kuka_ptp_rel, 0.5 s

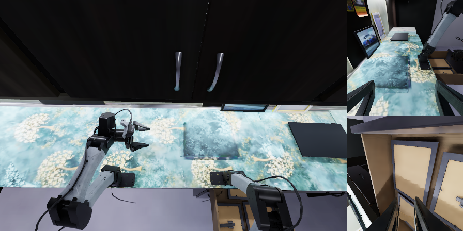R joints 173 112 52 -37 -44 -10, -283 -391 173, 0 -70 -72, 0 72 -70, 23. L joints -9 46 38 -31 79 38, 143 121 452, -1 -99 -12, -100 1 0, 79. Camera -158 13 1112, 53 -3 -85, -2 -100 2

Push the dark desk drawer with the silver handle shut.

R: PTP_REL {A1 -1.03, A2 10.42, A3 27.17, A4 -22.60, A5 8.22, A6 -2.77}
R: GRIP(3.5)
L: GRIP(80.4)
